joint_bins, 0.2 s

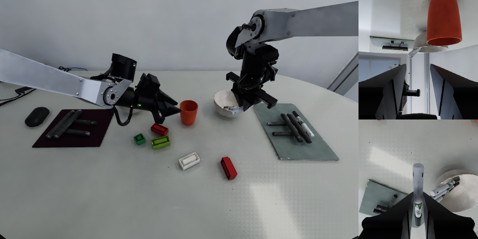R joints 17 117 101 -71 11 76, 399 -210 146, 11 -17 -98, 87 50 1, 13. L joints -21 109 63 7 42 28, 396 12 148, 30 -83 -48, 94 34 1, 35. Camera 30 -1 463, 70 0 -71, 1 -100 0

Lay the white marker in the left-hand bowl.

142 140 147 113 130 169 0 122 138 132 141 140 127 103
